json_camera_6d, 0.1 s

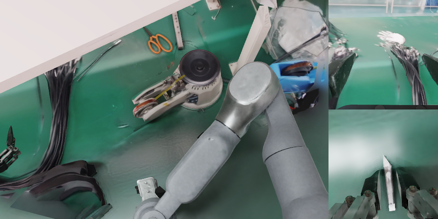R -34 281 1128, -5 15 99, 96 -26 9, 24. L -429 51 978, -11 -81 58, 99 -12 2, 88. Camera 1174, 0 -34 -94
{"right": {"position": [-0.034, 0.281, 1.128], "rotation": [-0.270, -0.953, 0.134, 0.961, -0.260, 0.091], "gripper": 0.024}, "left": {"position": [-0.429, 0.051, 0.978], "rotation": [-0.054, -0.579, -0.813, 0.992, -0.123, 0.022], "gripper": 0.088}}

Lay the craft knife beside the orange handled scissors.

{"right": {"position": [-0.034, 0.283, 1.134], "rotation": [-0.269, -0.953, 0.136, 0.962, -0.259, 0.091], "gripper": 0.026}, "left": {"position": [-0.429, 0.051, 0.978], "rotation": [-0.054, -0.579, -0.813, 0.992, -0.123, 0.022], "gripper": 0.088}}
